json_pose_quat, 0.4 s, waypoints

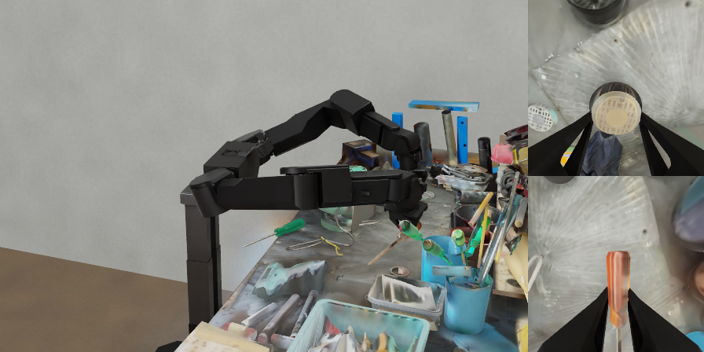R 665 -179 54, 14 29 -95, 90 -44 -1, 25. L 668 60 65, 14 -7 -99, -50 -87 -1, 64. Base. Camera 644 -1827 800, -22 91 -34, 97 23 0
{"right": {"position": [0.665, -0.179, 0.054], "rotation": [0.088, -0.839, -0.520, -0.137], "gripper": 0.025}, "left": {"position": [0.668, 0.060, 0.065], "rotation": [0.016, 0.964, -0.256, 0.077], "gripper": 0.064}, "base": [0.000, 0.000, 0.000]}

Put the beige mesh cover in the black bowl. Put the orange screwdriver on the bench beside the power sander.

{"right": {"position": [0.676, -0.125, 0.050], "rotation": [0.077, -0.861, -0.480, -0.147], "gripper": 0.020}, "left": {"position": [0.667, 0.059, 0.049], "gripper": 0.059}}
